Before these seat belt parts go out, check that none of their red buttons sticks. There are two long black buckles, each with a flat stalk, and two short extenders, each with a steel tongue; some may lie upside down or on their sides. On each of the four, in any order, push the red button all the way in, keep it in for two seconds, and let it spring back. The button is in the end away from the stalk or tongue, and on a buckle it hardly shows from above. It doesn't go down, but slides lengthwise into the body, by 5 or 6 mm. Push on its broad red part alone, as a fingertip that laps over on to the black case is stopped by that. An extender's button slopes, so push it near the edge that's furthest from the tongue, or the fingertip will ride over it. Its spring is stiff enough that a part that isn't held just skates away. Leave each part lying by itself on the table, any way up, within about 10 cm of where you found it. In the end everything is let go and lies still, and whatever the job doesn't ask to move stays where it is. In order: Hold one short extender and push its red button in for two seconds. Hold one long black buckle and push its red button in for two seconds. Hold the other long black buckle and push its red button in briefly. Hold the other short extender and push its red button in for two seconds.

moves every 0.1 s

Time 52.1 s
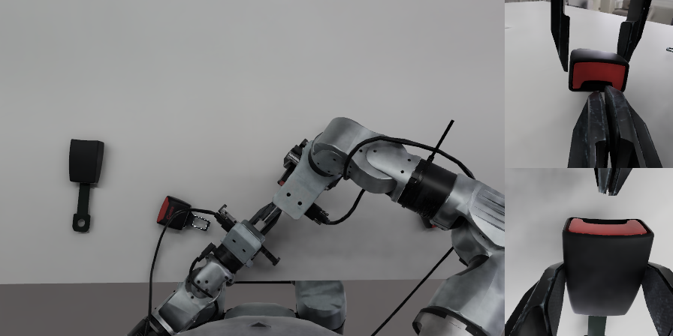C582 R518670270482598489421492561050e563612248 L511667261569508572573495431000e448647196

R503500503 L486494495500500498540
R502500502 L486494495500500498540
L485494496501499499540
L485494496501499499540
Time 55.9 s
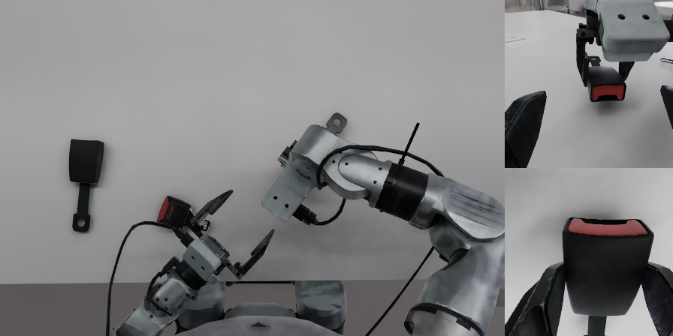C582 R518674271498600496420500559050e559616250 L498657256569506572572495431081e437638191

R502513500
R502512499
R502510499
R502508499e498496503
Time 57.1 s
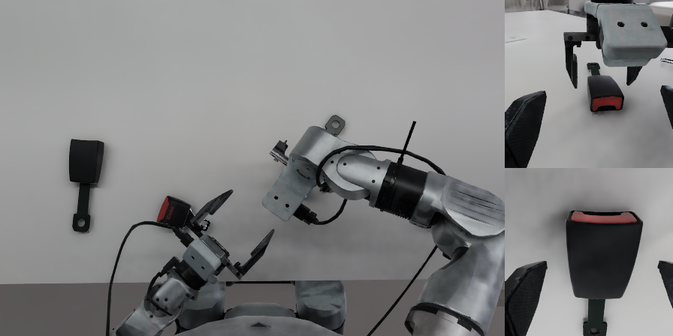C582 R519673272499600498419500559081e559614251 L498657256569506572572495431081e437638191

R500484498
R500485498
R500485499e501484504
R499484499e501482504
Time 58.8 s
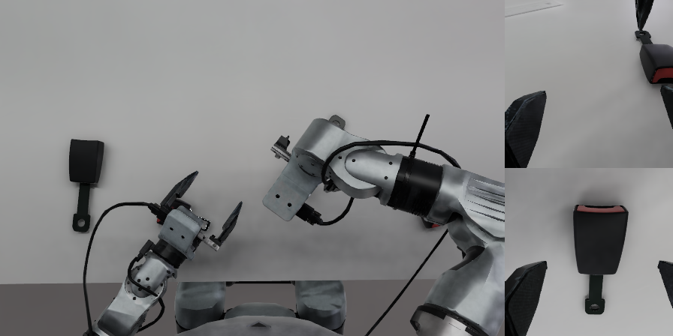C582 R519665271498600497420500559081e560608252 L482666267553526581583500445081e435637192

L431518532487481513500e494497506
L426512528487481511500e493497506
L424507522487480509500e493496506
L425500517487480507500e493496506
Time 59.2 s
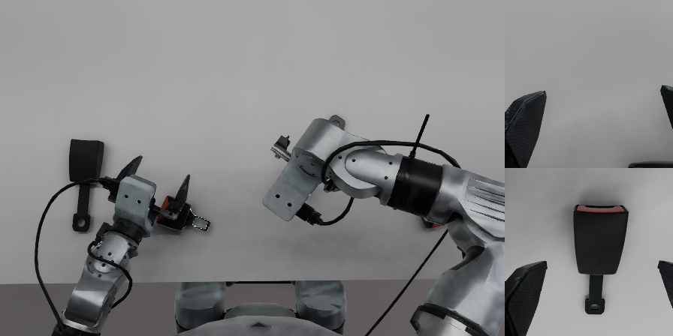C582 R519665271498600497420500559081e560608252 L458671276530546584593504464081e433636193

L429495512488480505500e493496506
L436490507489482502500e493495506
L443487502491483500500e493495505
L451485499492485499500e494495504
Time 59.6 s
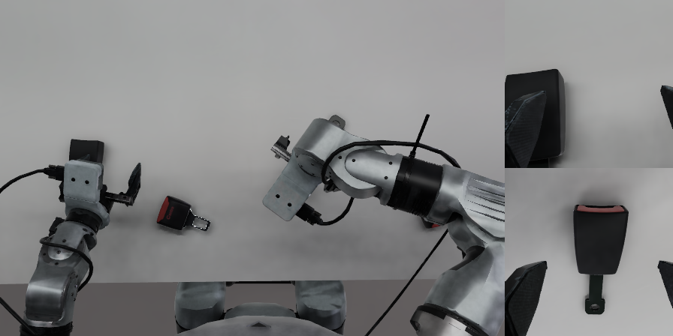C582 R519665271498600497420500559081e560608252 L440669277514557581598503481081e431635195

L460484497494488499500e495496503
L468485496496490498500e496497503
L475486497497492498500e497497502
L482489499499495499500e497498502
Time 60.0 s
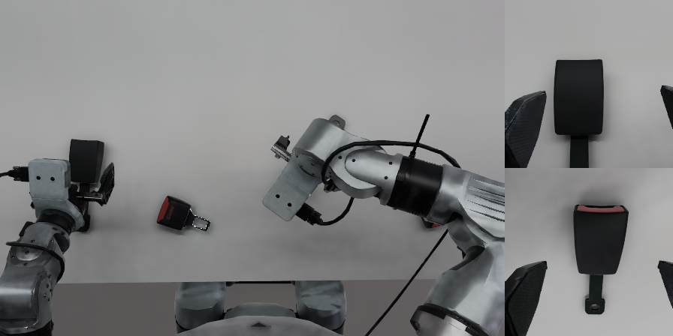C582 R519665271498600497420500559081e560608252 L430666276506563578600499493081e430634195

L489492500500497500500e498499502
L492494501
L493495502
L493496502
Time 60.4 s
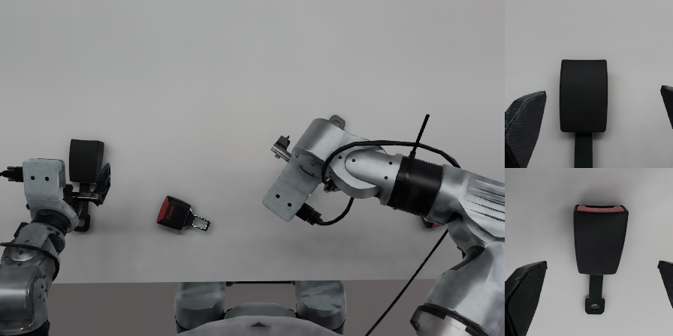C582 R519665271498600497420500559081e560608252 L428665275506563577600499494081e429634196

L493496502
L493496502
L494497502
L496498501
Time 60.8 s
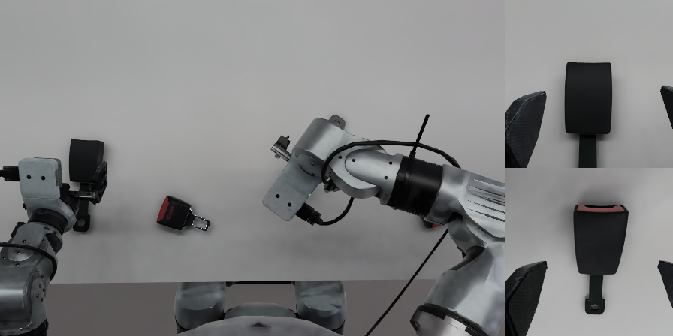C582 R519665271498600497420500559081e560608252 L427664276504563578600499495081e429634196

L498499500
hold
hold
hold
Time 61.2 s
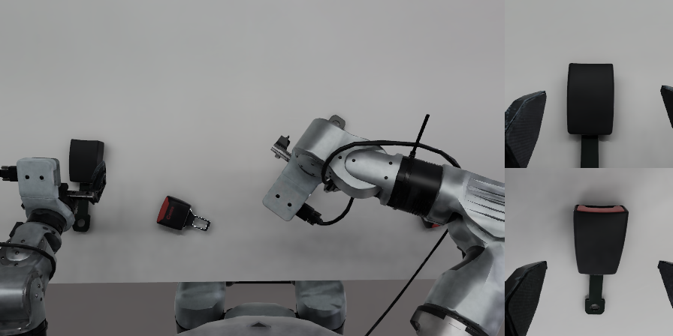C582 R519665271498600497420500559081e560608252 L427664276504562578600499495081e429634196

R494499500499501503460 L498505502
R489498500497503505460 L496509505500501500500
R485496501496504508460 L495512506
R483495501496504509460 L495513506500502501500
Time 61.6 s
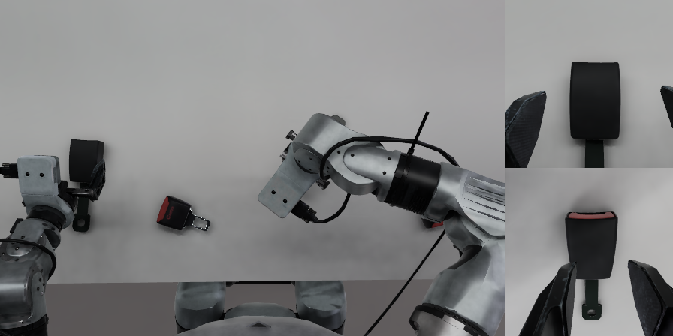C582 R516664272493600494422498562027e559608252 L426667277505563578600499495081e429634197

R483495500496504509464 L497514506
R483496499496504509481e496498502 L499515506
R483496500496504509500e497498502 L500515506
R484496500496504509500 L501515505
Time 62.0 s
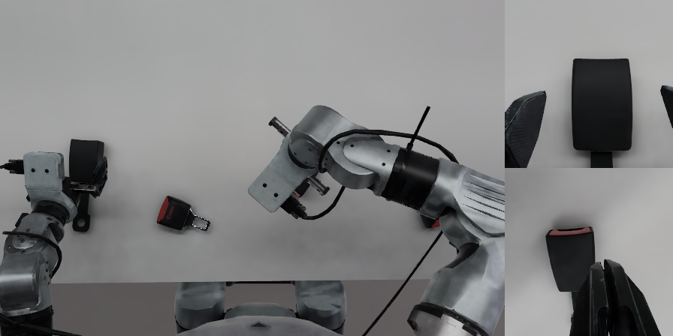C582 R511662272483598491425493566000e558608253 L425672279505563578600499494081e430636199

R484496500495504509500 L501515505
R483495500496504509500 L502515505
R483495500496504509500 L502513504
R483495500496504509500 L502510503
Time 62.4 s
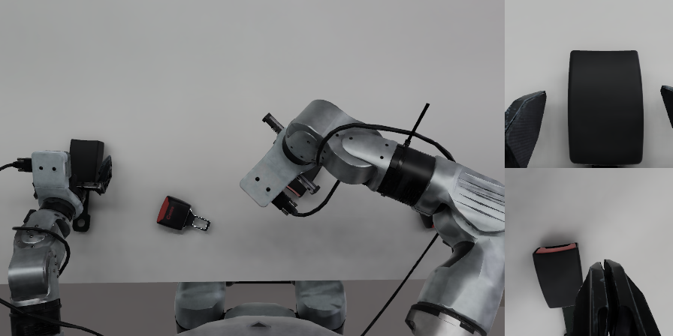C582 R506661272474596487429490570000e557609253 L425677280505563577600499494081e431637200

R483494501496505509500 L502506503
R483494501496505510500 L502504503
R483494501496505510500 L503502502501501500460
R483494500496504510500 L503501502501501500460
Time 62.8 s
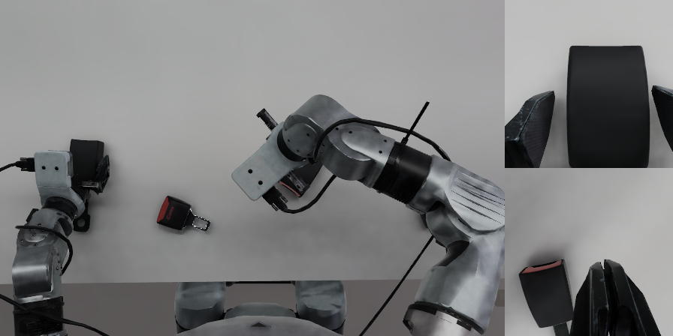C582 R501660273464592485435487575000e556611254 L425678280505563578600499494059e431638201

R482494500496504509500 L503500502501501500460
R482494500496504509500 L502500501500501500460
R482494501496504509500 L502500501500501500460
R483494501496505510500 L502500501500501500460
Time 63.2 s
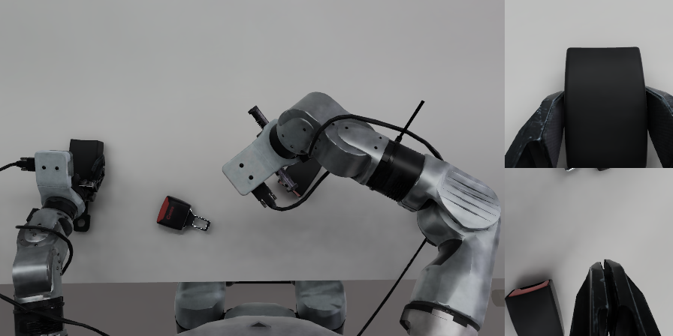C582 R496659273456588483439485578000e554612254 L425678281505563578600499494050e431638201

R483493501496504510500
R483493501496504510500
R483493501496504510500 L502495500
R483493500496504510500 L502489500
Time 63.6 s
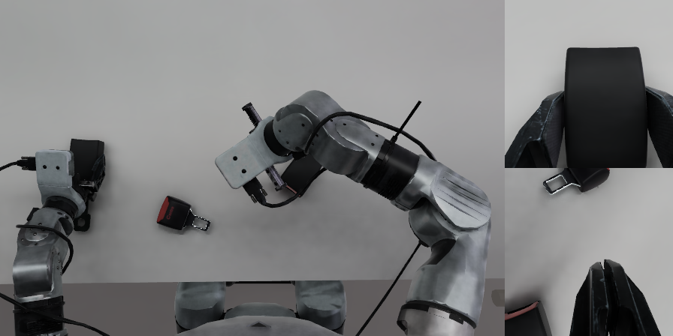C582 R491658273446582481445483582000e553614254 L425678281505563578600500493050e431638201

R483492500496504510500 L505485498502504500490
R483492500496504510500 L506482499504507500490
R483493501496504509500 L509482499506511500490
R482493501496504509500 L512482500506513499490
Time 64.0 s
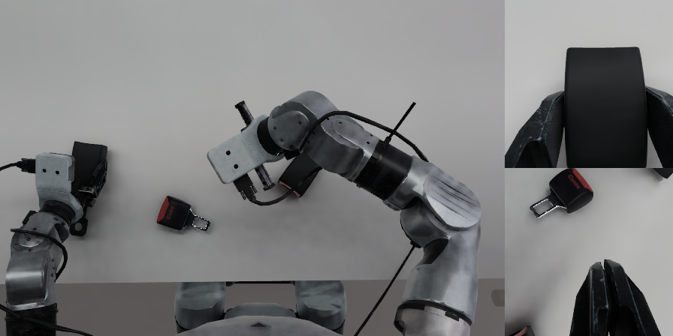C582 R485656274437575481452481586000e551617254 L428675278513563577599499484050e430635199

R483492501496504510500 L513484499507514499490
R483492500495504510500 L512484499507514500490
R483492500496504510500 L512485498507514500490
R483492500496504510500 L511486497506514501490
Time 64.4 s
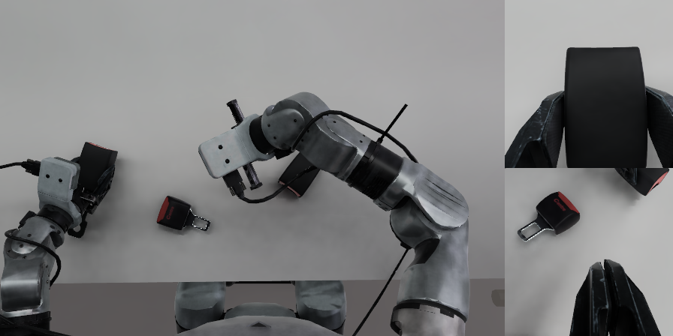C582 R480655274429568481458481589000e549619253 L433671277528558576594499467050e428633197

R483492501496504510500 L511487497506514500490
R483492501496504510500 L511487497506514500490
R483492501496504510500 L511487497506514500490
R484492500496504510500 L512488496506514500490
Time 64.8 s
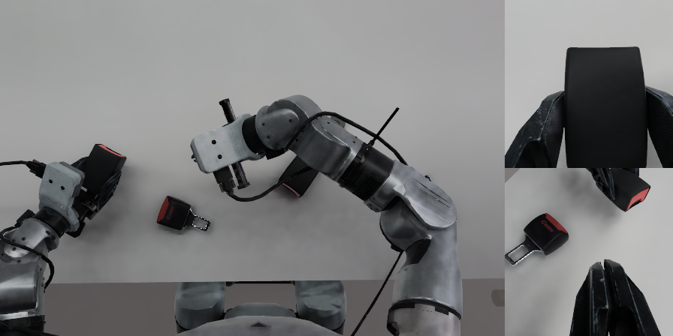C582 R475653275422559482465481592000e547622253 L438668275541554573587500451050e427631196

R483491500496504510500 L512488496506514500490
R483491500496504510500 L512489495506514500490
R483492500496504510500 L512489495506514500490
R484493500496504510500 L512489495505514500490
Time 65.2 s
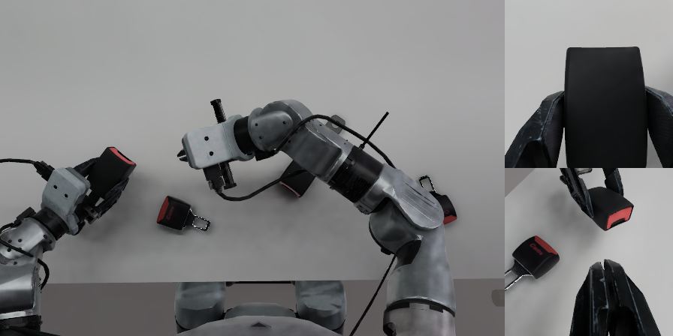C582 R470652275415551484471483594000e544624252 L442665273554550568577503436050e427631197

R484493499496504509500 L512489495505514500490
R483493499496504509500 L512488495506514499490
R485496498497503508500 L511488496506513499490
R487498497498502506500 L509489497505511500490
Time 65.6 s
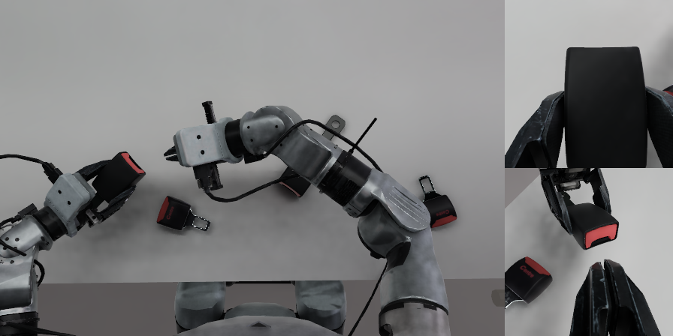C582 R465651275411543486477484596000e541626251 L447663271565547560565505425050e426630198

R490499497499501505500 L507491498504509500490
R492498497499500504500 L504493499503505500490
R494499497 L503494500503504499490
R495500496 L503494499503504499490
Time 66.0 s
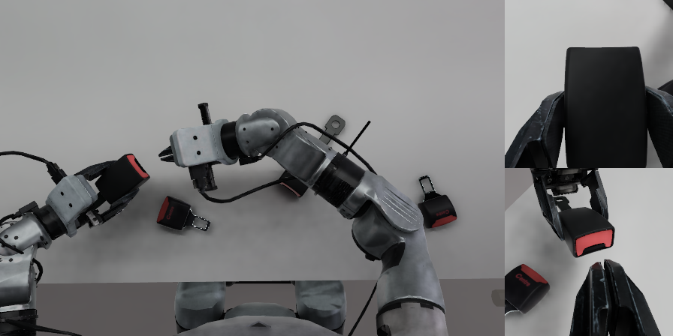C582 R463652275410541487479485597000e540627251 L449662270569546556560506420050e426630199

R494501496 L504493499503505500490
R494501495 L504493499503505500490
R494502495 L504493500503505500490
R495502494 L504493500503504499490
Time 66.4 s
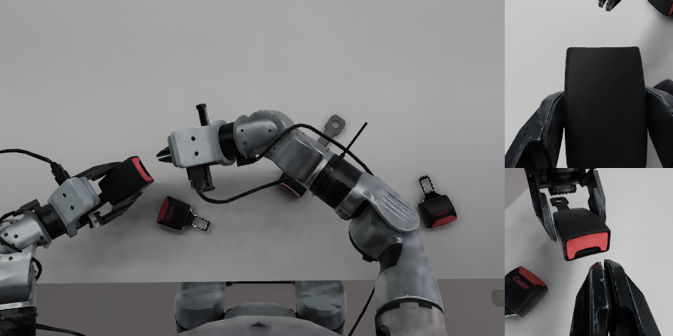C582 R462653275409540487479485597000e539628250 L450660269573545552555508417050e426630199

R497502495 L501495501502502499490
R497500495 L500496502
R497499495 L499496502
R497499495 L499496502
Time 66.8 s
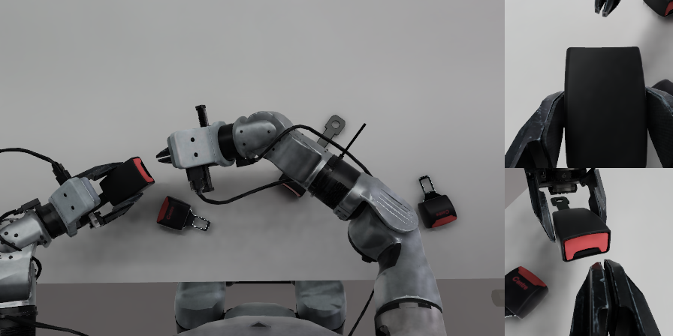C582 R462653275409540487479485597000e539628250 L451660269574544551553508416050e426630200

R497499495 L499495502
R497499496 L499496502
R498499497 L499496502
L499498501
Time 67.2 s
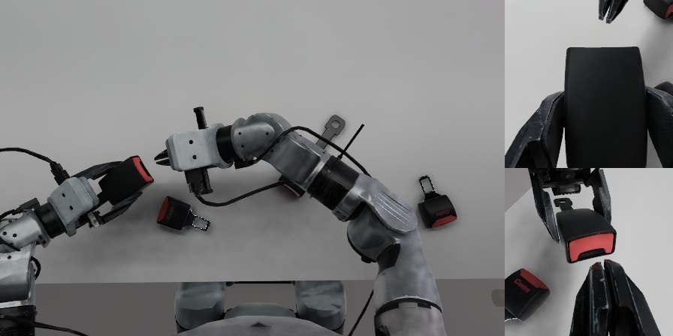C582 R461653274409540486479484596000e538628250 L451659269574543551553508416050e426630200

hold
hold
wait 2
R493503498
R486505496
